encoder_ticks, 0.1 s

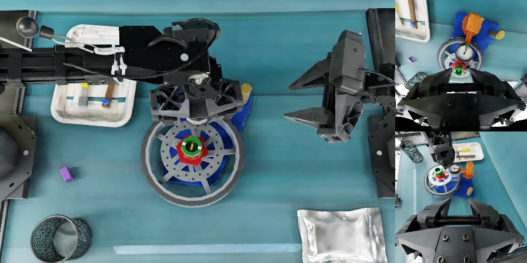R joints -13 -35 57 5 19 -5, 68 -165 181, 16 73 -67, 98 -22 0, 51. L joints 6 22 -13 -1 83 -93, 44 15 158, -1 3 -100, 13 -99 -4, 49. Camera -163 5 775, 28 1 -96, 0 -100 -1
1901,1652,2702,2105,2264,1986,51,2117,2297,1900,2042,2994,995,49

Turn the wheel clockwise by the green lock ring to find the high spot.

1901,1652,2702,2105,2264,1986,52,2088,2266,1924,2045,2982,653,50
